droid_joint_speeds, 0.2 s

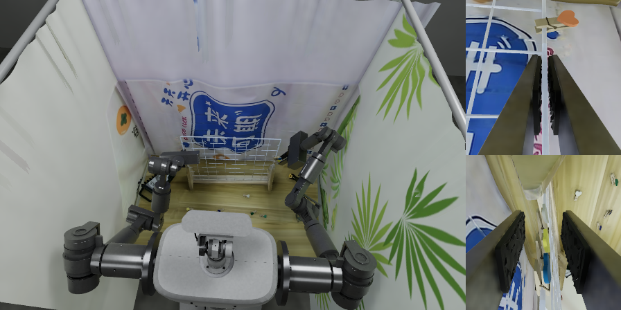R joints 152 -100 -53 -68 -14 121 77, 593 -264 296, 9 41 -91, -99 11 -5, 26. L joints 45 98 102 105 13 -109 -14, 568 221 354, 69 8 -72, -13 99 -1, 4. Camera -159 -36 1514, 53 1 -85, 7 -100 2

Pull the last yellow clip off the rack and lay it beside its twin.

[-0.02, 0.00, 0.01, -0.05, 0.02, 0.00, 0.00, 0.73, 0.00, 0.00, 0.00, 0.00, 0.00, 0.00, 0.00, 1.00]
